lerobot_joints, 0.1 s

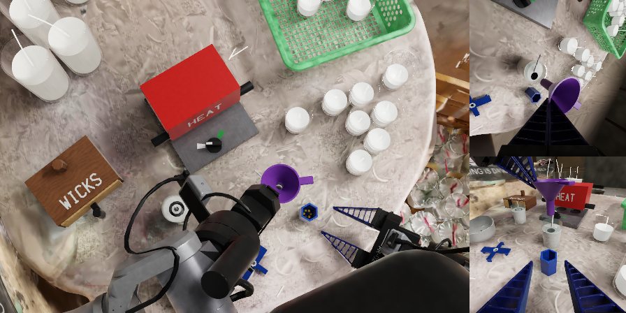R joints 19 -51 51 -91 -29 -43 -102, 186 -161 62, 77 61 -20, 62 -78 1, 47. L joints -42 38 -64 -129 28 67 -28, 263 -68 149, 31 -53 -79, 37 -70 61, 2. Camera 184 30 1044, 18 -8 -98, -41 -91 0
{"right_j1.pos": 18.9, "right_j2.pos": -50.5, "right_j3.pos": 51.2, "right_j4.pos": -90.8, "right_j5.pos": -28.8, "right_j6.pos": -43.5, "right_j7.pos": -101.8, "right_grip.pos": 46, "left_j1.pos": -42.2, "left_j2.pos": 38.2, "left_j3.pos": -64.3, "left_j4.pos": -129.0, "left_j5.pos": 28.3, "left_j6.pos": 66.9, "left_j7.pos": -28.5, "left_grip.pos": 2}

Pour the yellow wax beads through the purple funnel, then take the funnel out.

{"right_j1.pos": 18.9, "right_j2.pos": -50.6, "right_j3.pos": 51.2, "right_j4.pos": -90.8, "right_j5.pos": -28.8, "right_j6.pos": -43.5, "right_j7.pos": -101.8, "right_grip.pos": 47, "left_j1.pos": -40.6, "left_j2.pos": 37.2, "left_j3.pos": -64.0, "left_j4.pos": -126.5, "left_j5.pos": 28.6, "left_j6.pos": 65.4, "left_j7.pos": -26.8, "left_grip.pos": 0}
